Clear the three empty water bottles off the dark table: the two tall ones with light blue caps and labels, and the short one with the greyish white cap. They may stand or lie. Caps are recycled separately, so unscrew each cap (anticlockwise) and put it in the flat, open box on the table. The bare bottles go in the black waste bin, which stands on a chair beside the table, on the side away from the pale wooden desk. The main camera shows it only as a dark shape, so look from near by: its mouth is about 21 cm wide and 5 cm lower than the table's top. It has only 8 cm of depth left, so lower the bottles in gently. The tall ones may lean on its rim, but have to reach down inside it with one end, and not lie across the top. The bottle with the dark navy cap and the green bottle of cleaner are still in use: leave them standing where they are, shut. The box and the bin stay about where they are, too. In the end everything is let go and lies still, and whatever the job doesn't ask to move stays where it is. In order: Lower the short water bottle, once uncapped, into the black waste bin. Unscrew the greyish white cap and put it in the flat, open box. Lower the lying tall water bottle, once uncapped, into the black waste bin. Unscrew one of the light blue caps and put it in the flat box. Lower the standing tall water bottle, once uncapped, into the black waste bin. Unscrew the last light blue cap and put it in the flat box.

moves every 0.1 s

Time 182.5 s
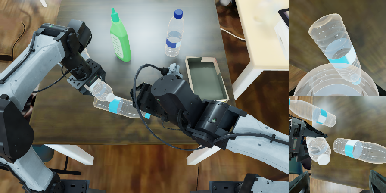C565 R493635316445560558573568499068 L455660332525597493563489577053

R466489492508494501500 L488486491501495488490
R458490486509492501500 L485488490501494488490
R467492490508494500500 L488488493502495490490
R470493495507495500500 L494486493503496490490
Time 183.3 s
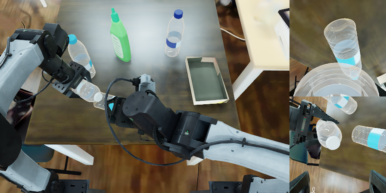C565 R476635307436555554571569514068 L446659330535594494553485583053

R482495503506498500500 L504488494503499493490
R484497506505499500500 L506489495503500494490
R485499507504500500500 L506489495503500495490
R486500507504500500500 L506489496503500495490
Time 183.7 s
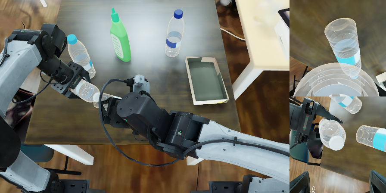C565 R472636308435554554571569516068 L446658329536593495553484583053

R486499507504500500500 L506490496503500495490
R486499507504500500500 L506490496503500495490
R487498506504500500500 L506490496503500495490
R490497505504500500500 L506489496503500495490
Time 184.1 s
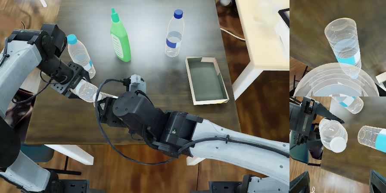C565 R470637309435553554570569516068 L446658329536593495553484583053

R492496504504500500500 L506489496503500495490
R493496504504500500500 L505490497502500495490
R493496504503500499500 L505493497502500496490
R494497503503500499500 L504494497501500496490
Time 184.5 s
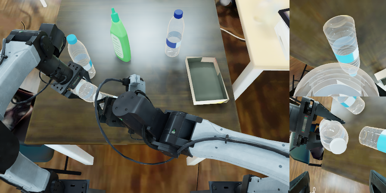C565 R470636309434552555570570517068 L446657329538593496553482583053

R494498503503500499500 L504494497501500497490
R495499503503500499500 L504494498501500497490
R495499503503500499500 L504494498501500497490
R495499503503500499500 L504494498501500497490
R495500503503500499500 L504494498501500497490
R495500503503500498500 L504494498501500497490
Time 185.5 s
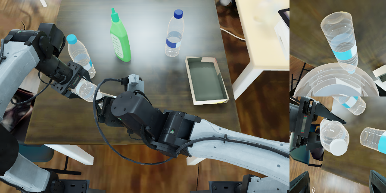C565 R469636309434552555570569518068 L447656329540592497552480583053

R497499502 L500499498
R497500502
R497500502
R497500502
R497500502
R497500502
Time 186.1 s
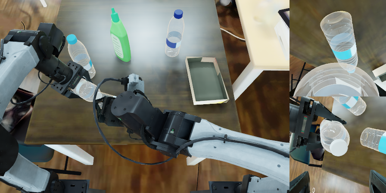C565 R469636309434552555570569518068 L448656329540592497552480583053

R497500502
R497500501
hold
hold
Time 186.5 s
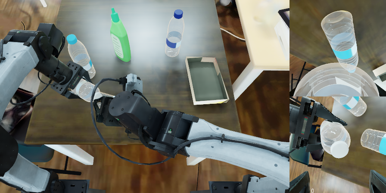C565 R468636310435552556570569519068 L447656328540592497552480583053

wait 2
R500502501500500502500 L500501501
R499503502501499504500 L499501502
R499505504501499506500
R499508504501498507500
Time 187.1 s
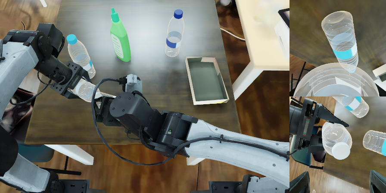C565 R468636310434549556568570520068 L447656328540592497552480583053

R499507504501498508500
R498505505501497510500
R497503506501497511500
R496502506501497511500
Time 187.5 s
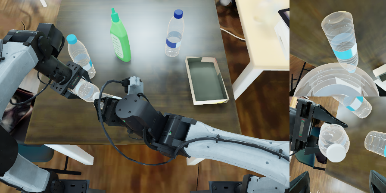C565 R467639312430544557564574521068 L447656328540592497552480583053

R494501505501497510500
R492503505501497510500
R490507507500497508500
R490509508500497506500
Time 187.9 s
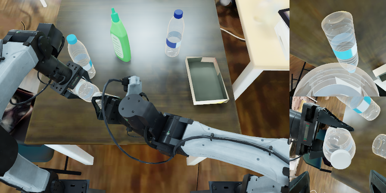C565 R465640314426537557558578523068 L447656328540592497552480583053

R492507506500498505500
R493505505499498504500
R493502504499498503500
R493503505499498503500
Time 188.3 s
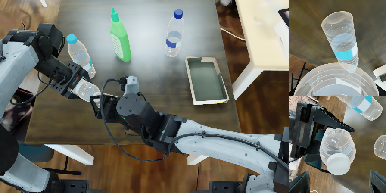C565 R463642315426537556557579524068 L447656328540592496552480583053

R493500505499498503500
R493498505500498503500
R492497506500498503500
R494497505500499503500
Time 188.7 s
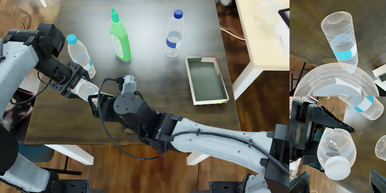C565 R461643317426536556556579524068 L447656329540592497552480583053

R496497504500499503500
R498497502
R499496502500498503500
R499497502
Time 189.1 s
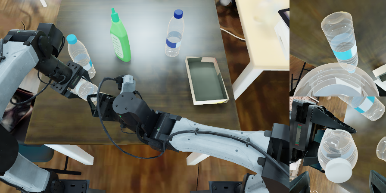C565 R460643317425536556556579524068 L447656329540592497552480583053

R499498501
R499498501
hold
hold
R500499504
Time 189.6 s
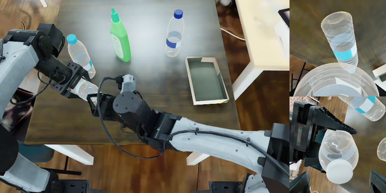C565 R460643317425535556555580524068 L447656329540592497552480583053

R501499506 L499501501
R501499507 L499501502
R500499504
R499499502
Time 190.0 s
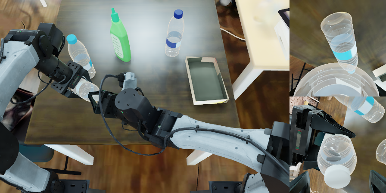C565 R461643319425535556555580524068 L447656329540592496552480583053

R498498501
R499498501
R499498501
R499498501
R499498501
R499498501
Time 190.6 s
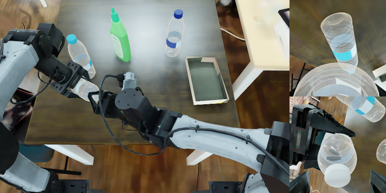C565 R461643319424535555555580524068 L447656329540592496552480583053

R499498501
hold
hold
hold
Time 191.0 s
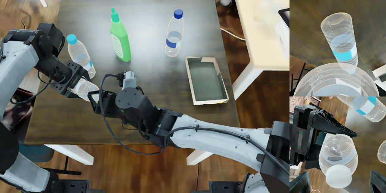C565 R460643319424535555554580524068 L447656329540592496552480583053

hold
R500500500500500500492
R500501499500500500492
R500501499510496492484
R500501499520492485484
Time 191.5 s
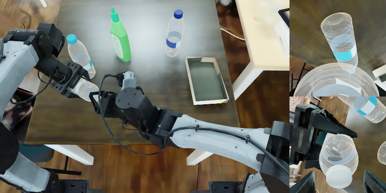C565 R460643319424534555556578529051 L447656329540592496552480583053

R500501499535485474484
R500501499546480466484
R501501500554477460484
R500501499558475457484
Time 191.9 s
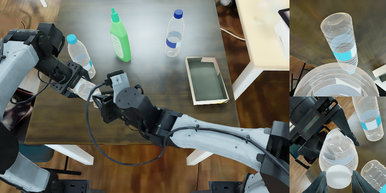C565 R460642319423534554564539566029 L447656329540591497552480583053

R501502499560474455484
R501503499561474454484
R501503499562474453492
R502503499562474453492 L499500498
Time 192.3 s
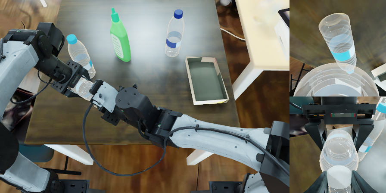C565 R459642318423534553545470584028 L447656330541591498552479583053

R502504500562474453492 L499500497
R503504500562474453490 L499501497
R507502498545482466490 L499501497
R511500495528490478490 L499501497
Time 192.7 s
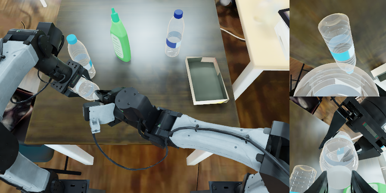C565 R459642317422535552504420560028 L447656330541591498552479583053

R515497493513496489490 L500501496
R519495491506499494490 L500501496
R520495490503501497490 L500501496
R517496491 L500501496
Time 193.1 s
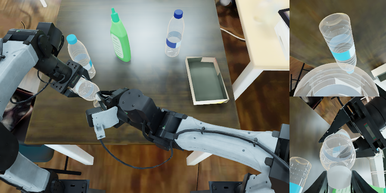C565 R462641316423535553497415552028 L447656330541591497552479583053

R515497492 L500501497
R515497493 L500501498
R516496492
R516495491
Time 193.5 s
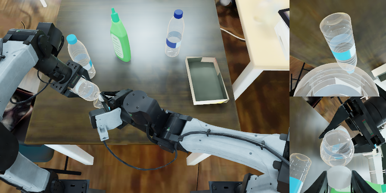C565 R464640315423535553497414551028 L447656329541591497552480583053

R515495491
R512498492
R510500493
R508502494
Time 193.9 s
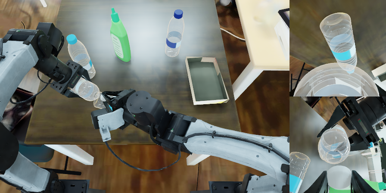C565 R466639314423534554497414551028 L447656329540591497552480583053

R508502494
R508502494
R507502494
R507502494
R507501494
R507501494
R512505505495504498490 L489505507503503500490
R518509516492508497490 L479509516507507500490
R524511524489511496490 L467513520510511502490
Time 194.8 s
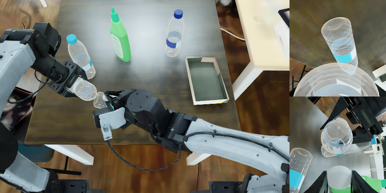C565 R468641317426538555497415553028 L443657331540592498554478581053

R528510530487513497490 L462517523512514504490
R528512529486513498490 L460517523513516505490
R529516525485513498490 L459516520514517506490
R530518522484513498490 L457516518513518507490
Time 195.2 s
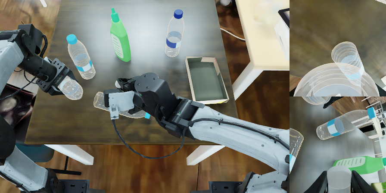C565 R476642328434544562503420560028 L430661336536593503563473572053

R530519520483513498490 L456515517513518508490
R522515512486509499490 L469513513510515506490
R522515511486509499490 L469513513510515506490
R524516512485510500490 L465512513511516506490
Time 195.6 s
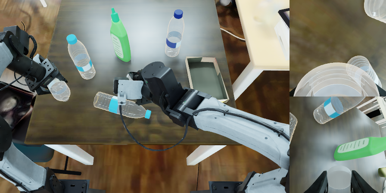C565 R484644335442551564509426567028 L419665338532595507574471561053

R529516516484512500490 L458515514512517507490
R523514511487510500490 L467513512509513505490
R523515510487510500490 L468512513509514506490
R524516510486510499490 L466512513510515506490
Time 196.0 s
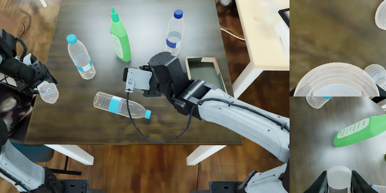C565 R492646342449557565516432572028 L409668340528595511581470550053

R528516515484512500490 L459513515512516506490
R534516518484514500490 L452513516514516507490
R535518516483514500490 L451513517514517508490
R534520513483513499490 L453512518515519509490
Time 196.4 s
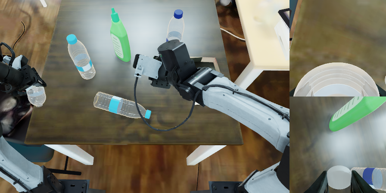C565 R502649350458564565526440576028 L395673341526595515588470537053

R522517505486509500490 L467507517512515507490
R522517504486509500490 L466507517513515507490
R525517505485510500490 L462507518513515507490
R529517510484512500490 L455511519514516508490
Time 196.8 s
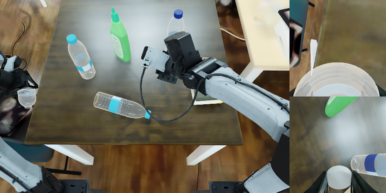C565 R510652356465570562533447578028 L385676342523595520593473523053

R525516506487510500490 L462509516512513506490
R527518504486511500490 L464509515513514506490
R528520504485511500490 L462508516514515507490
R531520508484513501490 L457509518516516507490
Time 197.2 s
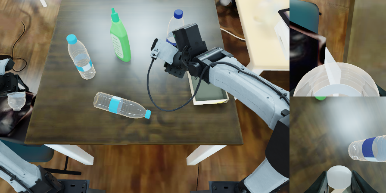C565 R518655362472576559541453579028 L373680343520595525597477511053

R525517504487510501490 L465507517514513505490
R528518502486511501490 L465506515514514505490
R529519502485512501490 L465505515515516506490
R530519505485513501490 L462506516516517506490
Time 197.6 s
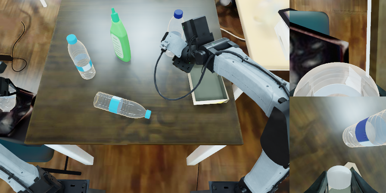C565 R528658367478580555549460577028 L362684343519593530598481498053

R537521505484515501490 L460507512517517506490
R540522503483516501490 L460506510517518507490
R536520501483515501490 L466504511516517507490
R536519500483516502490 L468506512516517507490
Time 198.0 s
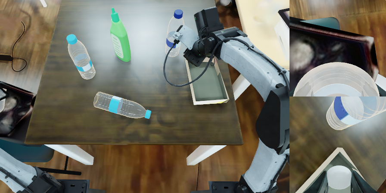C565 R540662374487586550561467572028 L351687342518591537598487484053

R537519498483516502490 L469510512517517507490
R533518494484515502490 L473511512515516506490
R532524492484515502490 L480521513513513505490
R531530491484515502490 L486528517512510504490
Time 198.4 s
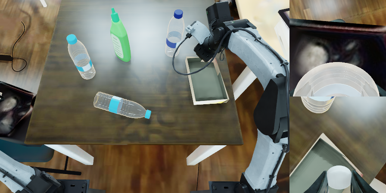C565 R552666377493590543571474566028 L343693342518589542596494472053

R523529490486512502490 L492525517511508503490
R515535488488509502490 L496530517509505501490
R507538487491506502490 L500535517507504500490
R502539487493504502490 L502538518506503500490
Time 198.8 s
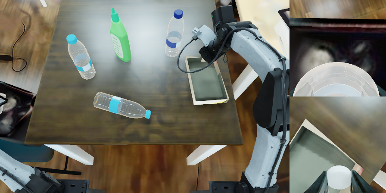C565 R559674378495592538576478561028 L342702344518588545595497468053

R499541487493503502490 L503539516506502500490
R498532489494503502490 L504527515506502500490
R497524491496503502490 L502521515506501500490
R497520491496502502490 L500517515506501500490
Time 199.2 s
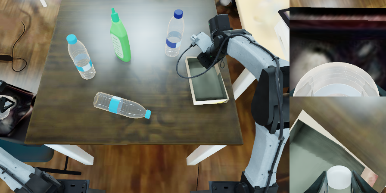C565 R559681377496593537576479561028 L342711346518587545594498467053

R497519490496502502490 L501518513505501499490
R498517489495502502490 L503518512505501498490
R498515487494502502490 L503515512505501498490
R498514487494502502490 L502512513505500499490
